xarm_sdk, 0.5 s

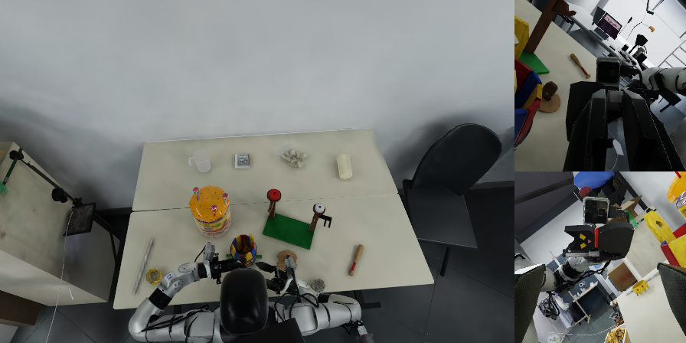R 164 -37 157, 27 84 47, 79 8 -61, 81. L 187 33 197, 16 -99 3, -80 -11 59, 10. Camera -106 -13 1159, 57 -3 -82, -5 -100 0
right.set_servo_cartesian([164.1, -37.4, 157.4, -52.6, -39.9, -44.2])
right.set_gripper_position(843)
left.set_servo_cartesian([186.7, 33.1, 196.5, 87.4, -53.6, 11.1])
left.set_gripper_position(102)

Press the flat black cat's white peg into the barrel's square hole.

right.set_servo_cartesian([163.5, -37.6, 156.7, -52.9, -39.6, -44.1])
right.set_gripper_position(846)
left.set_servo_cartesian([188.4, 23.1, 195.4, 84.9, -51.6, 12.4])
left.set_gripper_position(0)
